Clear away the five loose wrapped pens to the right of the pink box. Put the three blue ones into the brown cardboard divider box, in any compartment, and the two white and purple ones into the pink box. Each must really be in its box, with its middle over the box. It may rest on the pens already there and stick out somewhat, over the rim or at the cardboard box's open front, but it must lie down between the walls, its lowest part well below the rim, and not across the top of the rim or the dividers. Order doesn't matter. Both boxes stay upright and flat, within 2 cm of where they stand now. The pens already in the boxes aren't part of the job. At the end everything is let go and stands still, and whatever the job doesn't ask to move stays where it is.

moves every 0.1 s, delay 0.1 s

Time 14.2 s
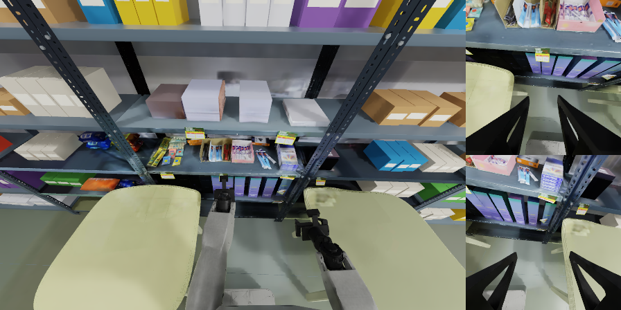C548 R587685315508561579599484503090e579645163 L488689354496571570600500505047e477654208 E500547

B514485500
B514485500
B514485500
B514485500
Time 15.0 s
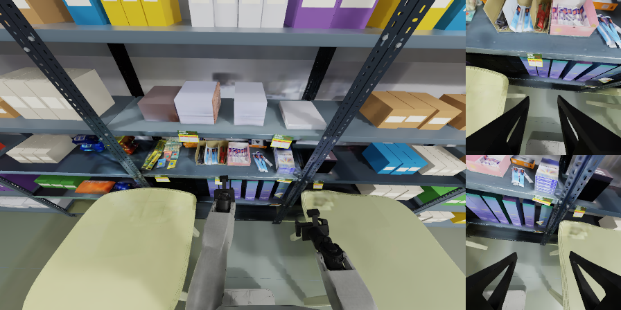C546 R591680322507561579599484504090e584640171 L491684361496571570600500507047e482649215 E500547

B514485500
B514485500
B514485500
B514485500
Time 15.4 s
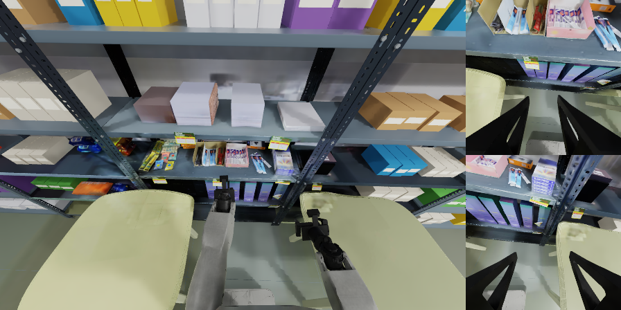C546 R591682320507561579599484503090e583642168 L492686359496571570600500506047e482652213 E500547

B514485500
B514485500
B514485500
B513486500
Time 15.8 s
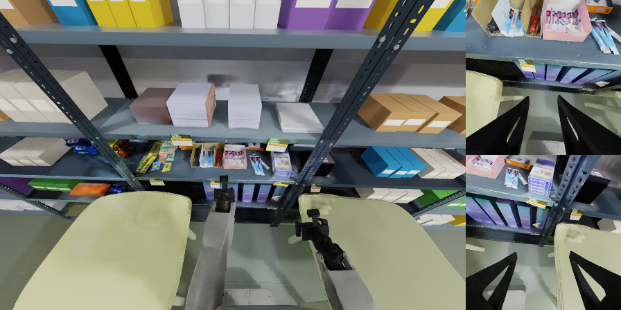C547 R592684318508561579599484502090e583643167 L493687358497571570600500505047e482653212 E500547

B513486500
B513486500
B514486500
B514485500
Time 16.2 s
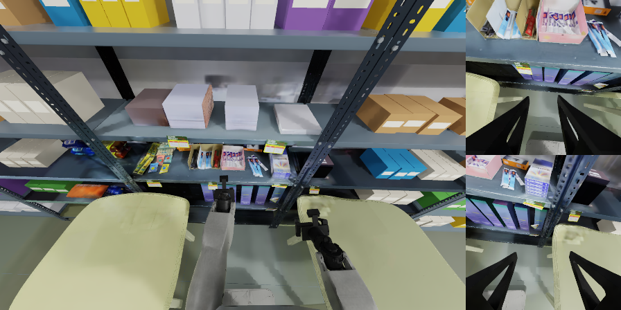C547 R593684316507561579599484503090e585644164 L494688355496571570600500506047e483653209 E500547

B514485500
B514485500
B514485500
B514485500
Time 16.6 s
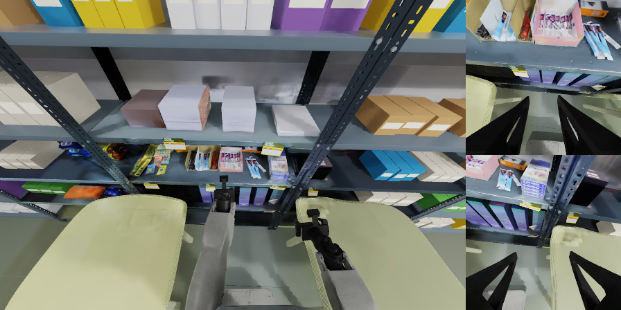C547 R589685316508561579599484502090e580645164 L490689356497571570600500505047e478654210 E500547

B514485500
B514485500
B514486500
B514486500
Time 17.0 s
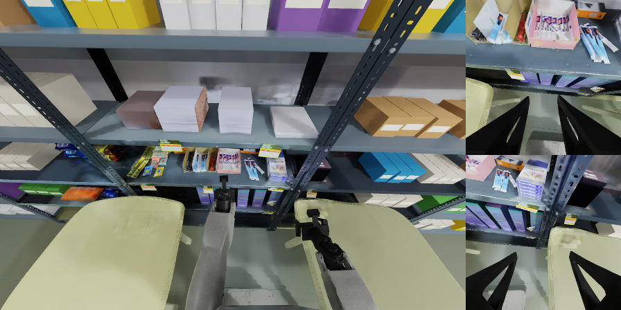C547 R592683318507561579599484504090e585643167 L492687357496571570600500506047e483652211 E500547

B514486500
B514485500
B514485500
B514485500
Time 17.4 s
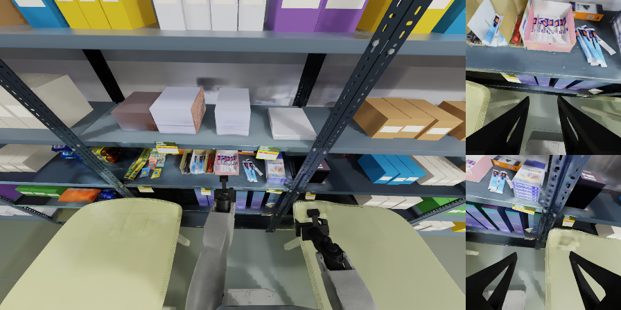C547 R590682317507561579599484503090e582642166 L491686357496571570600500505047e480651211 E500547

B514485500
B514485500
B514485500
B514485500
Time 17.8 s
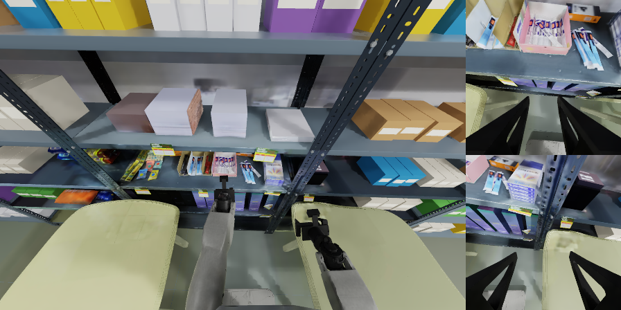C546 R587686323507561579599484503090e579645171 L488690362496571570600500506047e477655216 E500547

B514486500
B514486500
B514486500
B514485500
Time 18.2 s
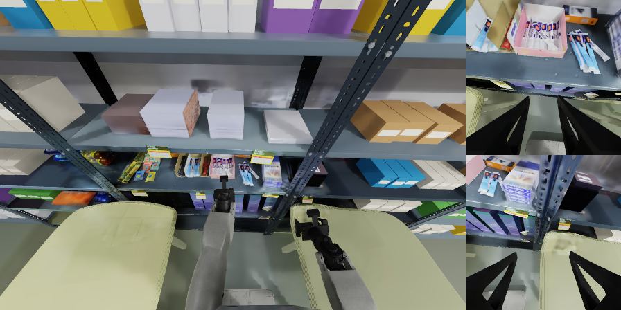C547 R591684317506561579599484504090e586644166 L491688355495571570600500507047e483654209 E500547

B514485500
B514485500
B514485500
B514485500
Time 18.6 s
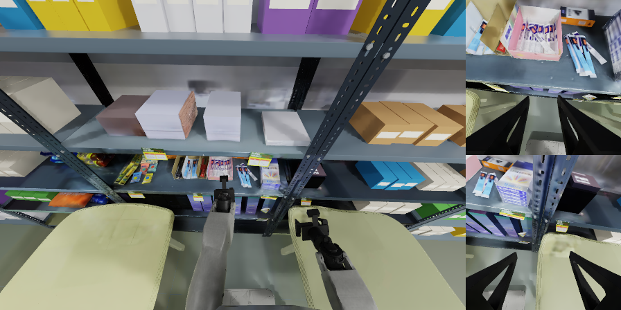C547 R590683318507561579599484503090e583643167 L491687357496571570600500506047e481652211 E500547

B514485500
B514486500
B514486500
B514486500
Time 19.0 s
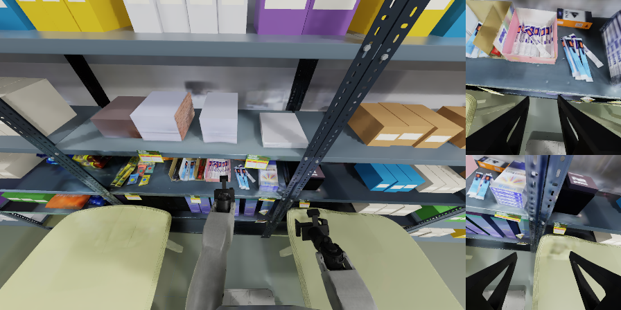C547 R590683317506561579599484504090e584642166 L491686355495571570600500507047e482652209 E500547

B513485500
B513485500
B514485500
B514485500
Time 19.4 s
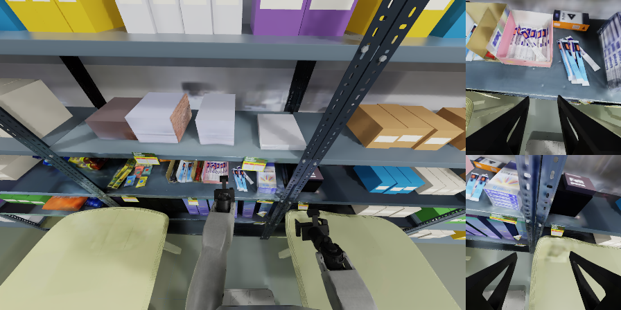C547 R589684315508561579599484502090e581644163 L490688354497571570600500505047e479653209 E500547

B514485500
B514485500
B514486500
B514486500
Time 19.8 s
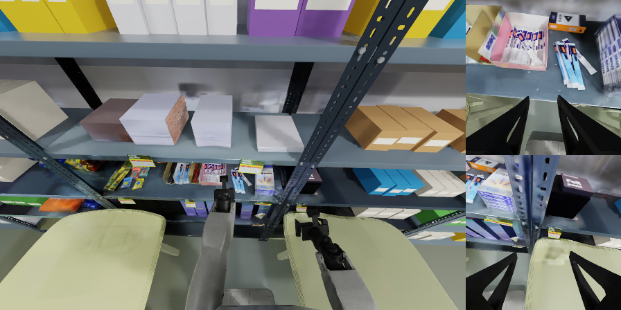C546 R589682318507561579599484503090e581642167 L490686357496571570600500506047e480651211 E500547

B514486500
B514485500
B514485500
B514485500
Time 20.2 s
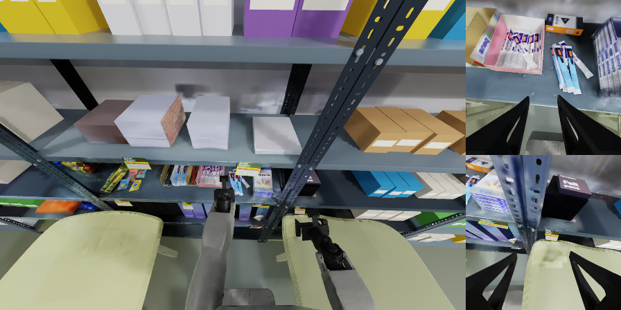C547 R589684318507561579599484504090e582643166 L489687356496571570600500506047e480653210 E500547

B514485500
B514485500
B510489500
B507493500
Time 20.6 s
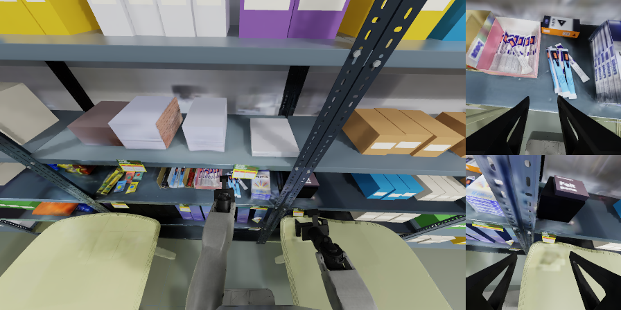C547 R592685315507561579599484503090e584645164 L492689354496571570600500506047e482654208 E500547

B504496500
hold
hold
hold
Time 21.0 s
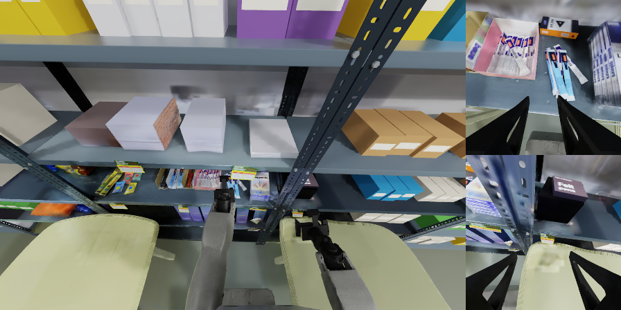C547 R589679319508561579599484502090e580639168 L490683359497571570600500505047e479648213 E500547

hold
Re500500500 L500501501500500500485e495501502
L504503503499498500485
L507505506499497501492
Re500500500 L507504505e493501509
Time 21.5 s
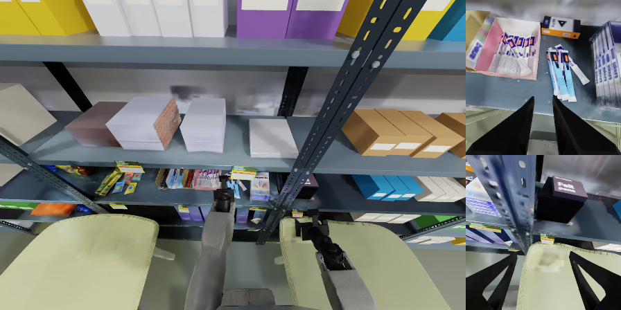C547 R589679319508561579599484502090e580639168 L489683360495572570600501507030e478648214 E500547

L515506508499496499500e496501513
Re500500500 L507506507e491501512
Re500500500 L498504505e490501509
L508506507499497500500
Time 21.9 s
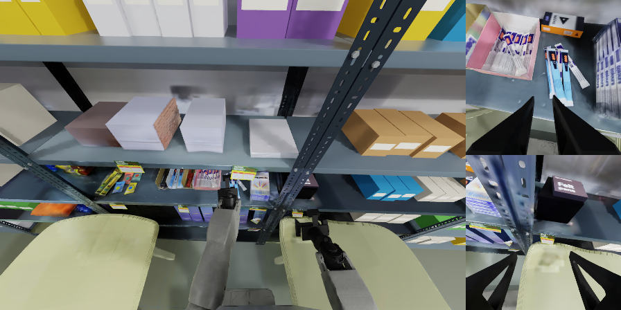C547 R589679319508561579599484502090e580639168 L494686362492573568599501511030e478648218 E500547

Re500500500 L505505506499497501500e497500510
L514508510498496499500e503498516
L520509513499495499500
Re500500500 L509507511499495500500e503498516
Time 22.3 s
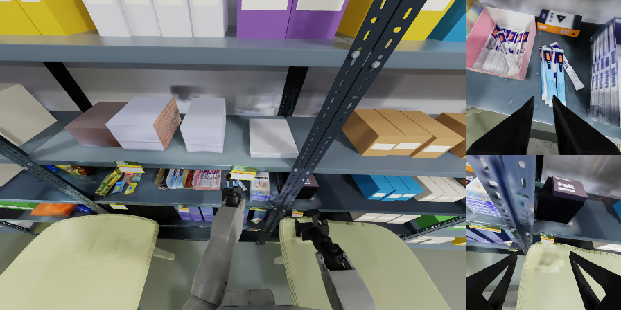C547 R589679319508561579599484502090e580639168 L498688364489574567599501516030e477648222 E500547

L514505507499497499500
L511504508499497500500
L502506506499496501500
L504502503e499500506
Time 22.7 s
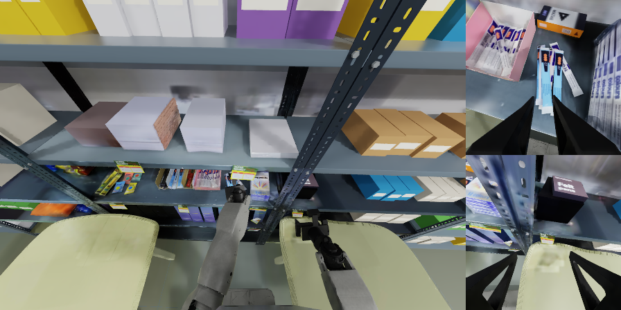C547 R589679319508561579599484502090e580639168 L501691367485575565598501521030e480647227 E500547

L502500500e495501502
L501500500
L497499501
L498499501
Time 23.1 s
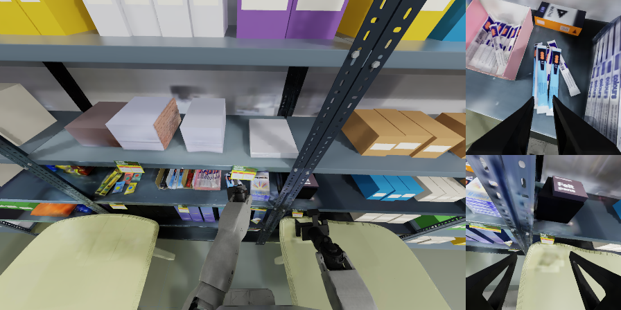C547 R589679319508561579599484502090e580639168 L503692367485575564598500522030e480647228 E500547

hold
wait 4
L498504506
L497508512
L495511519
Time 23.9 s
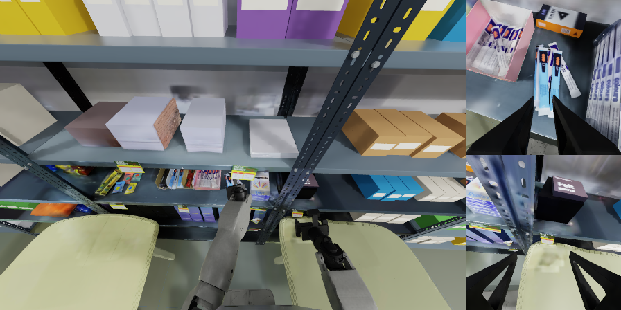C547 R589679319508561579599484502090e580639168 L502692369485575565597501522030e480647230 E500547

L493514521e485498524
L494512518e484498522
L492508517
L493507514
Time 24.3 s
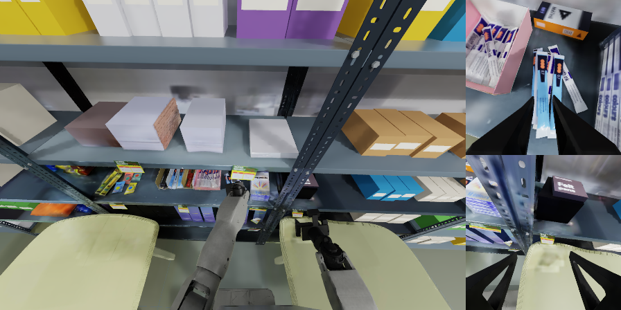C547 R589679319508561579599484502090e580639168 L500696376485575565598500522030e476646237 E500547

L498507512
L499507509
L500507507e491499509
L501506504e491499507
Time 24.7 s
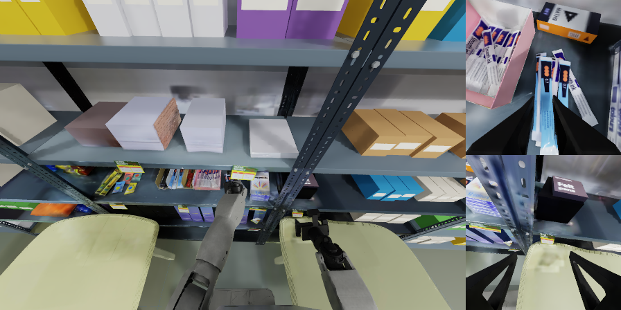C547 R589679319508561579599484502090e580639168 L499699380484575565597501523030e475645242 E500547

L499506502
L497505502
L499507501
L500504501500501500495
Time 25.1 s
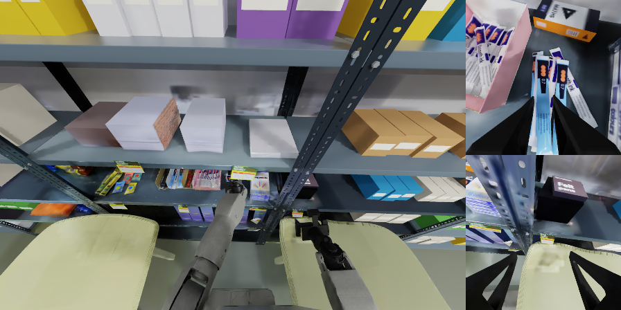C547 R589679319508561579599484502090e580639168 L499701381485575565598500522030e473645243 E500547

L500502500500501500495
L500501500500500500492
L500501500500500500492
L502501500500501500492
